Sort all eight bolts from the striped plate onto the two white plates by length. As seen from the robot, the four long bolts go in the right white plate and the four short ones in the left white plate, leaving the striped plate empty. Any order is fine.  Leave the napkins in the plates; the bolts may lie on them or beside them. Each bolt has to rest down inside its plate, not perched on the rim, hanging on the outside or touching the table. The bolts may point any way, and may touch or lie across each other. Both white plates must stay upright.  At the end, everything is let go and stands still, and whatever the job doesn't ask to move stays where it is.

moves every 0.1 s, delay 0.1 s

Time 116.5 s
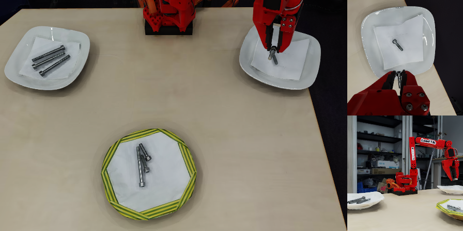C563 R547601331517598489413520546009

R521516516501497498492
R523520521502495499492
R516525515502497499492
R510528509
R504521504
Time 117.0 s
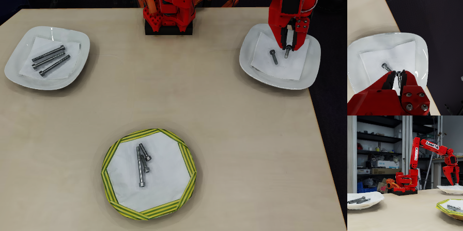C563 R557609337523597491413525542009

R500514502
R501506501500501500514
R500503501500501501508
R501501501500500500505
hold
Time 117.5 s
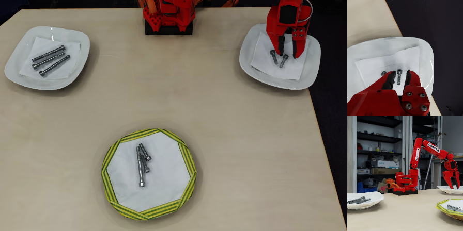C563 R557613338522597491413524543017

hold
hold
R499491500
R497480499
R490469491500506499500
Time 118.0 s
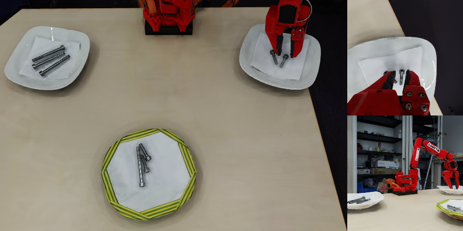C563 R556613339519598493412520543016

R485463481499511498500
R492474484499508497500
R498489491499504497500
R500497497
R499499498
